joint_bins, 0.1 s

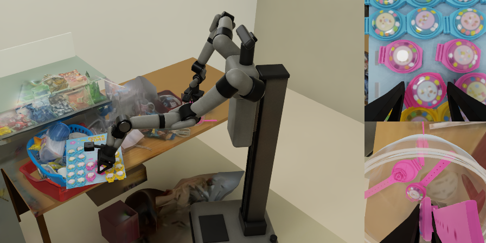R joints -46 99 -92 -117 21 27 -19, 154 -407 111, 0 -1 -100, 82 -58 1, 10. L joints -32 -22 23 -64 -28 64 -7, 651 173 175, 50 5 -86, 8 -100 -1, 50. Camera 427 1519 1322, -9 -82 -56, -99 11 0

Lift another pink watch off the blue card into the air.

134 121 130 136 130 125 132 0 129 128 127 127 128 128 128 144
